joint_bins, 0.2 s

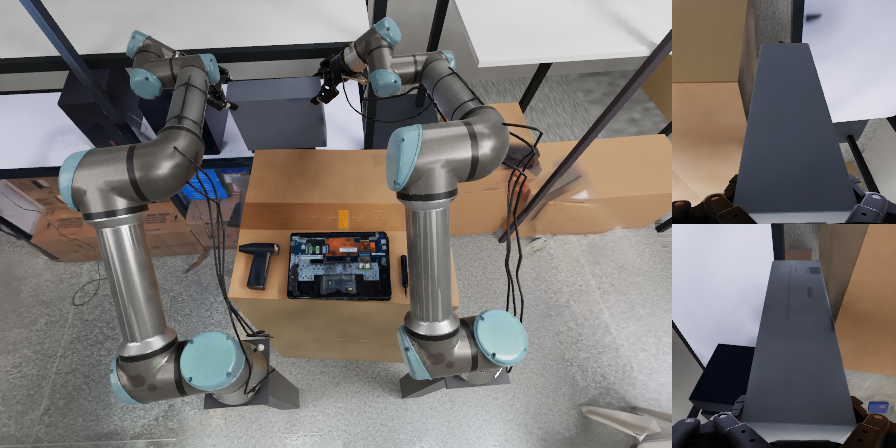R joints 93 -45 62 -121 -46 -80, 799 61 200, 13 71 -70, -99 7 -12, 87. L joints 94 -39 50 -99 -137 100, 814 305 183, 4 -73 -69, 99 -4 10, 87. Camera -143 40 1021, 48 -2 -88, -7 -100 -2

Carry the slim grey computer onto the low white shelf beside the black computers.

128 131 129 123 128 127 191 128 130 130 121 129 128 192
